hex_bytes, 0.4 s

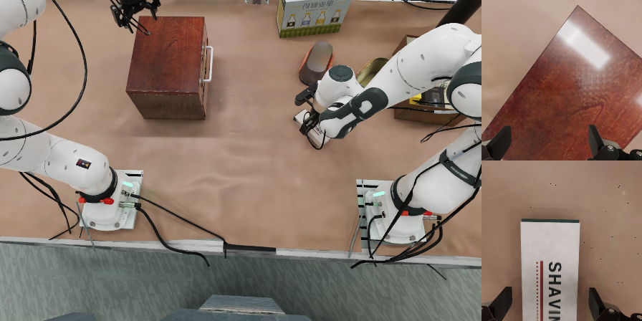R 288 1058 523, 0 100 0, 79 0 62, 88. L -327 749 749, 0 100 0, 80 0 60, 88. Camera 1080, 0 94 34, 100 0 0

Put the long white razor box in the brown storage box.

8028017FD800800800000800800800800800800003
